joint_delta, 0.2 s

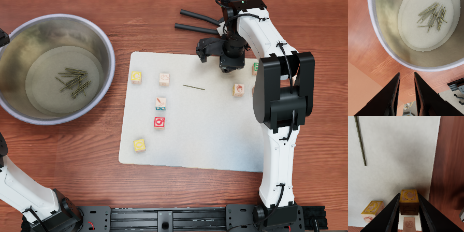R joints 10 137 111 -66 0 -77, 447 -184 27, -4 0 -100, 100 -9 -4, 31. L joints 29 113 111 -81 0 69, 348 443 195, 9 5 -99, -64 -77 -10, 27. Camera 16 -7 856, 31 -1 -95, -1 -100 1

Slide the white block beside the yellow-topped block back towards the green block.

R491489494503504472498 L500500500500500500501
